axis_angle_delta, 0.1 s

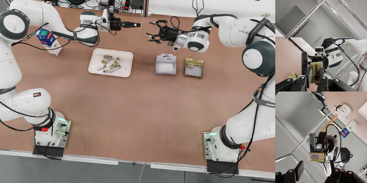R 561 -25 300, 21 98 5, -68 18 -71, 59. L 576 40 304, -6 -99 11, -70 12 71, 19. Camera -210 -8 1085, 41 2 -91, 9 -100 2

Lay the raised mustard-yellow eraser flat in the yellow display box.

right position: 0.2 0.3 -0.1; rotation: 0.74 0.35 0.57 1.0; gripper: 5.9
left position: -0.2 0.1 -0.1; rotation: 0.95 -0.09 -0.28 0.7; gripper: 0.1
